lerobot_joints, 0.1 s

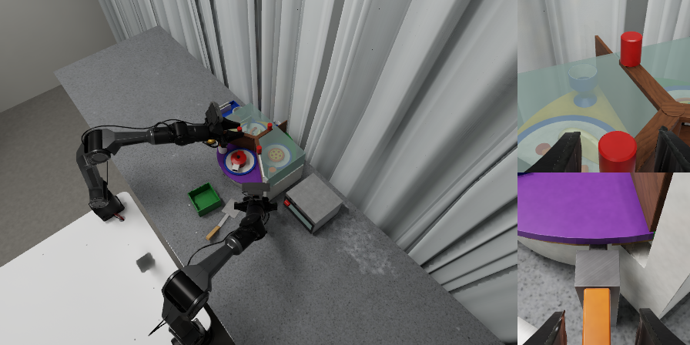R joints 8 100 -75 51 40 -67, 431 -116 88, 47 57 -67, 76 -65 -2, 34. L joints -24 106 -89 6 6 -9, 524 96 202, 88 -36 -30, -38 -93 0, 40. Camera 111 -516 1065, 34 41 -84, 77 -64 0
{"right_j1.pos": 7.6, "right_j2.pos": 99.9, "right_j3.pos": -75.0, "right_j4.pos": 50.8, "right_j5.pos": 39.9, "right_j6.pos": -67.1, "right_grip.pos": 34, "left_j1.pos": -23.7, "left_j2.pos": 106.4, "left_j3.pos": -89.1, "left_j4.pos": 5.8, "left_j5.pos": 5.6, "left_j6.pos": -9.0, "left_grip.pos": 40}

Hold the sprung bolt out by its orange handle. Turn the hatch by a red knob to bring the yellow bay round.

{"right_j1.pos": 8.0, "right_j2.pos": 99.7, "right_j3.pos": -75.0, "right_j4.pos": 51.0, "right_j5.pos": 39.2, "right_j6.pos": -67.4, "right_grip.pos": 5, "left_j1.pos": -23.6, "left_j2.pos": 106.5, "left_j3.pos": -89.8, "left_j4.pos": 5.6, "left_j5.pos": 5.8, "left_j6.pos": -8.8, "left_grip.pos": 0}
